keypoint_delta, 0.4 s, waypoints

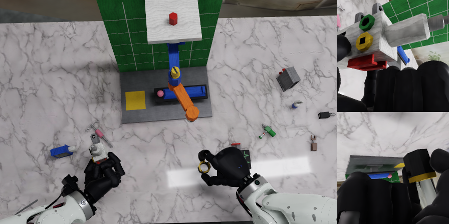R 102 1022 145, -76 65 -9, 11 0 -99, 31, tips -18 -135 199, -6 -169 192, -30 -137 94, -13 -136 82, 2 -128 80. L -190 1008 170, -34 50 80, 92 0 40, 33, tips -36 144 188, -25 178 183, -29 139 86, -18 136 76, 1 130 70. Camera 1124, 0 96 29, 100 0 0

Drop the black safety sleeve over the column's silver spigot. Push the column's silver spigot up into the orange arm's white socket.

R492446522507498429509499492t500500500i500500500 L514497495516500497575500532t500500500
